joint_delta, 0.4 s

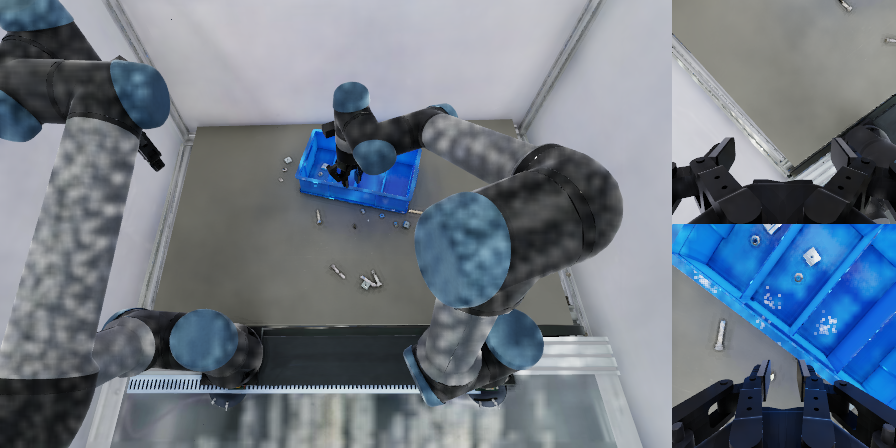R joints -160 -78 110 -121 -90 -3, 439 1 143, 0 0 -100, 39 -92 0, 26. L joints -185 -115 101 -76 -91 35, 314 409 415, 1 -2 -100, -64 -77 1, 85. Camera -150 12 967, 48 3 -88, 0 -100 -4

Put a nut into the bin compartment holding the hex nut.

R526501679320500635499
